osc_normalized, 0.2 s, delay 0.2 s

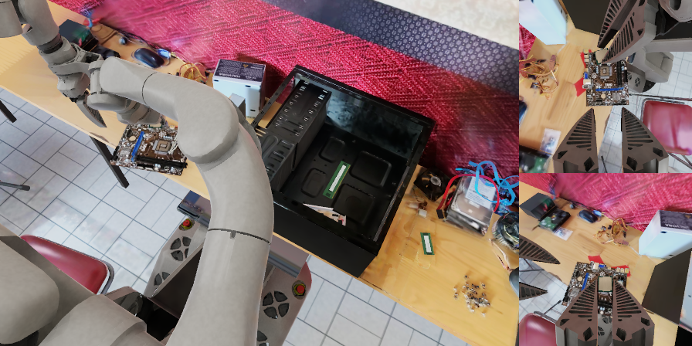R 477 304 136, 39 24 -89, 51 -86 -1, 34. L 427 438 134, 7 -17 -98, -94 -34 -1, 61. Camera 51 -282 957, 45 26 -86, 50 -86 0

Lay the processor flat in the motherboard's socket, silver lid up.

[0.001, 0.004, -0.088, -0.002, -0.018, -0.055, 0.54, 0.000, 0.000, 0.000, 0.000, 0.000, 0.000, -0.01]
